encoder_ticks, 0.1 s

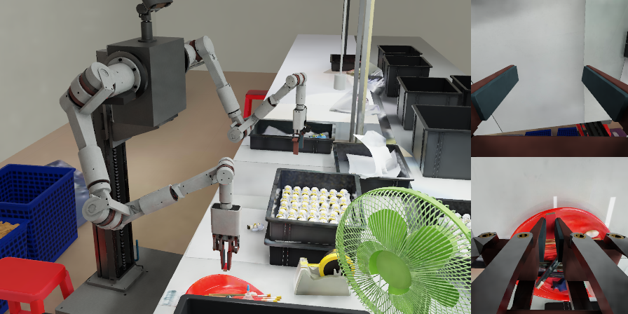R joints 131 -59 -112 -87 43 116 -78, 450 -401 82, -1 0 -100, 99 11 -1, 10. L joints -113 -86 103 -112 -13 133 -19, 474 403 175, 0 -1 -100, 0 -100 1, 78. Camera 941 -1679 923, -32 88 -34, 94 34 0
3538,1381,775,1059,2532,3363,1162,10,757,1075,3218,773,1899,3566,1832,78

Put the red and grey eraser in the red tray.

3520,1393,769,1099,2527,3304,1136,2,757,1072,3221,772,1900,3567,1829,78
